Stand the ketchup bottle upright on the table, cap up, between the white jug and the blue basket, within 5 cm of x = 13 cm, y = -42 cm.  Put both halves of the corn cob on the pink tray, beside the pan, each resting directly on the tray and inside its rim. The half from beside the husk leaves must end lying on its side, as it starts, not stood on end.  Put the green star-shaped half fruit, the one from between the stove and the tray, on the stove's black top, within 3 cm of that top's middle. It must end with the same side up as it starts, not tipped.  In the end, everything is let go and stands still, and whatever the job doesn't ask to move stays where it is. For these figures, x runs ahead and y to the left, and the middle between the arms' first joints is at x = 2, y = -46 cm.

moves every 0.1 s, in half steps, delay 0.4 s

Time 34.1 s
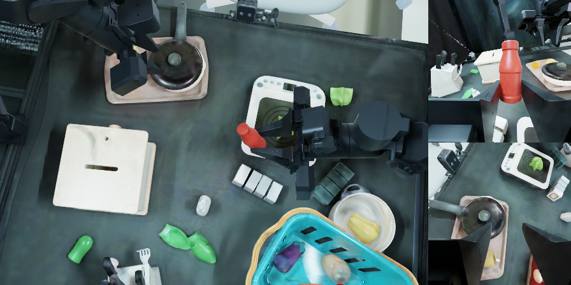C578 R475659324555584494517483403044 L517655285402518501505518598025

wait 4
R519488490502508496500
R567460463509524485500
R620426419515544470500
R650402374516556460500
R643396347514560458500
R613410350510552463500
R567440393507534473500
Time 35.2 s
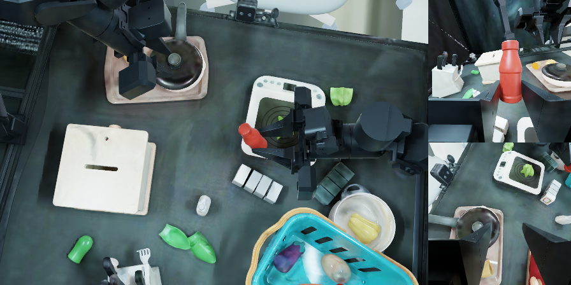C578 R481656321557582493510484402044 L518655285401517501504518598025

R526476455503512490500
R505496491
hold
hold
hold
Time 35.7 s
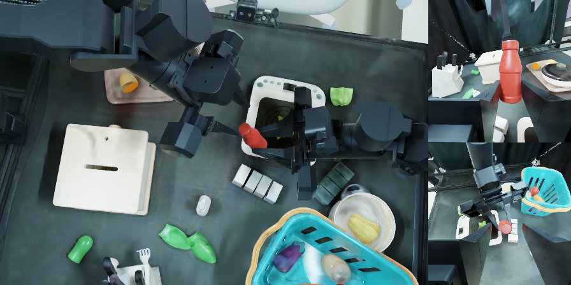C578 R512635288572563471463499407044 L518655285401517501504518598025

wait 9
R500506500
R502512500
R502518500500502500500
R502516500
R506522497
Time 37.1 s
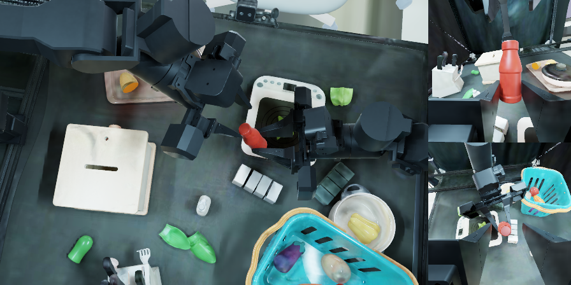C578 R513635288572563471463500407044 L518655285401517501504518598025

R510524497
R512528497
R512528497
R508518497500500500495
R504508500500500500495
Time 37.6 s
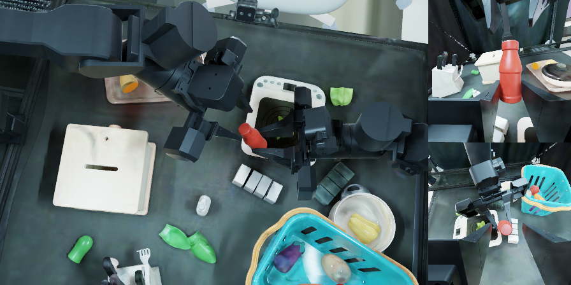C578 R514639288572563471463499407044 L518655285401517501504518598025

R500502502500500500490
R500500502500500500490
R500500500500500500490
R500500498500500500490
R500500500500500500490 L500500500500500500520
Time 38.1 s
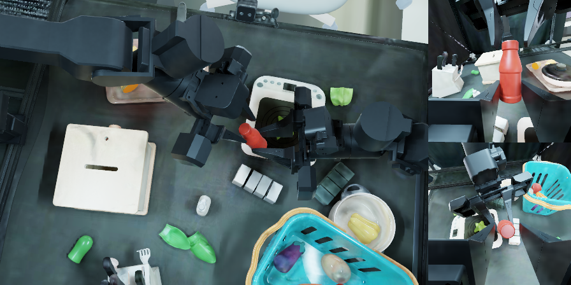C578 R515643287572563470462499407036 L518655285401517501504518598025

R500500502500500500490 L500498500500500502520
R500502502500500502491 L500500500500500500512
R500500500500500500495
R500500500500500500491 L510492501
R500502500500500500495 L520486500
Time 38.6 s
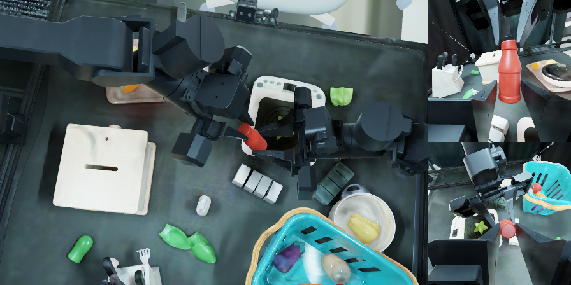C578 R515644287572563470462499407019 L518655285401517501504518598040

R500500500500500500495 L524484500
R500500500500500500495 L524484498
R500500500500500500505 L514492499
L514492499
L516490500
